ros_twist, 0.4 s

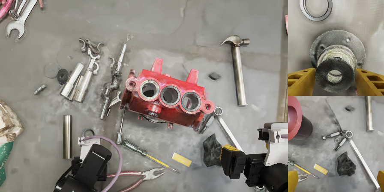R 272 -268 314, 45 2 -89, 2 -100 -1, 94. L 207 126 47, 14 1 -99, -2 -100 -1, 47. Camera 349 9 808, 9 -8 -99, -2 -100 7

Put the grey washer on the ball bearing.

right_twist: {linear: {x: 0.000, y: 0.000, z: 0.000}, angular: {x: 0.00, y: 0.00, z: 0.00}}
right_gripper: {position: 0.094}
left_twist: {linear: {x: 0.001, y: 0.000, z: -0.019}, angular: {x: 0.00, y: 0.00, z: -0.01}}
left_gripper: {position: 0.042}
